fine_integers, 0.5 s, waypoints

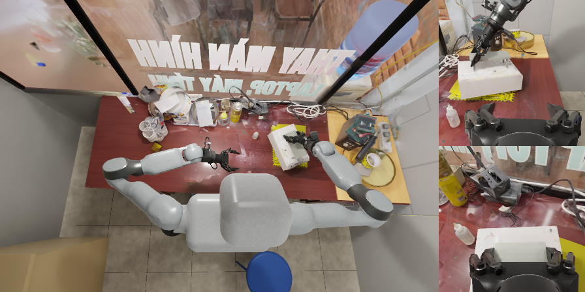R 496 -421 160, 57 30 -76, 37 -93 -8, 78. L 294 -83 261, 0 -88 -48, -100 0 0, 89. Camera 31 47 1413, 29 -2 -96, -1 -100 1
49572,-42145,15977,-27306,-4845,-9697,7828,29385,-8342,26124,15665,-15704,9259,8891

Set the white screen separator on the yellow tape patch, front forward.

54380,-47631,17347,-28580,-450,-10852,6044,29433,-8339,26129,15636,-15730,9265,8936
